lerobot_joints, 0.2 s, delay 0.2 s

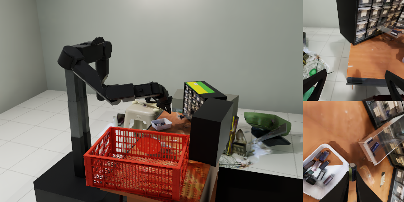R joints -57 4 42 -50 -3 62 44, 590 6 116, 31 34 -89, 94 5 35, 11. L joints -5 -5 2 106 6 0 -31, 439 233 103, 94 0 -34, 1 -100 2, 99. Camera 1076 -1668 822, -32 88 -34, 94 34 0
{"right_j1.pos": -57.0, "right_j2.pos": 3.8, "right_j3.pos": 42.0, "right_j4.pos": -49.9, "right_j5.pos": -3.2, "right_j6.pos": 61.9, "right_j7.pos": 44.2, "right_grip.pos": 11, "left_j1.pos": -5.0, "left_j2.pos": -4.7, "left_j3.pos": 1.7, "left_j4.pos": 105.9, "left_j5.pos": 6.0, "left_j6.pos": 0.4, "left_j7.pos": -31.0, "left_grip.pos": 99}

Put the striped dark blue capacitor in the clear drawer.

{"right_j1.pos": -53.2, "right_j2.pos": 1.2, "right_j3.pos": 33.2, "right_j4.pos": -49.8, "right_j5.pos": -9.0, "right_j6.pos": 50.5, "right_j7.pos": 51.6, "right_grip.pos": 4, "left_j1.pos": -5.0, "left_j2.pos": -4.7, "left_j3.pos": 1.7, "left_j4.pos": 105.9, "left_j5.pos": 6.0, "left_j6.pos": 0.4, "left_j7.pos": -31.0, "left_grip.pos": 99}
